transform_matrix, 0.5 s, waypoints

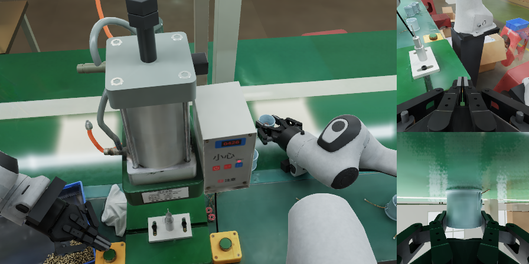R 577 -320 44, 90 31 -31, -32 95 0, 48. L 200 148 121, -36 -77 -53, -91 42 0, 1. Camera -147 -20 844, 66 -8 -75, -12 -99 0
right matrix: -0.298 -0.322 0.898 0.577 -0.100 0.947 0.307 -0.320 -0.949 0.002 -0.314 0.044; gripper: 0.048
left matrix: -0.224 -0.907 -0.356 0.200 -0.484 0.420 -0.767 0.148 0.846 0.000 -0.534 0.121; gripper: 0.001

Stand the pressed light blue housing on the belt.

right matrix: -0.288 -0.309 0.906 0.592 -0.093 0.951 0.295 -0.319 -0.953 0.001 -0.303 0.042; gripper: 0.085
left matrix: -0.225 -0.907 -0.355 0.200 -0.485 0.421 -0.767 0.148 0.845 -0.001 -0.535 0.121; gripper: 0.000
